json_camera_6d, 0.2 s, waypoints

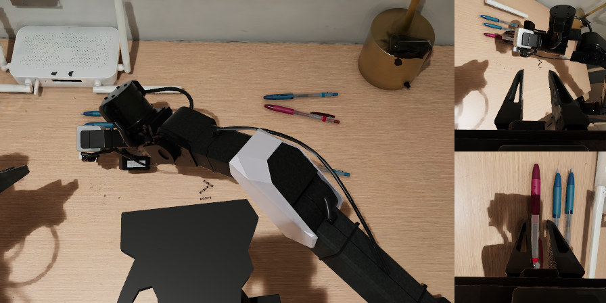R -193 -21 934, -53 -1 85, 1 -100 -1, 19. L -281 28 687, 56 -39 73, 75 -13 -64, 30. Camera 851, 3 -44 -90
{"right": {"position": [-0.193, -0.021, 0.934], "rotation": [-0.850, -0.001, -0.527, 0.007, -1.000, -0.009], "gripper": 0.019}, "left": {"position": [-0.281, 0.028, 0.687], "rotation": [-0.350, -0.910, -0.222, 0.754, -0.133, -0.643], "gripper": 0.030}}

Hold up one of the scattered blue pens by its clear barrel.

{"right": {"position": [-0.186, -0.032, 0.911], "rotation": [-0.845, -0.015, -0.534, 0.020, -1.000, -0.004], "gripper": 0.055}, "left": {"position": [-0.281, 0.028, 0.686], "rotation": [-0.350, -0.910, -0.222, 0.754, -0.133, -0.643], "gripper": 0.030}}
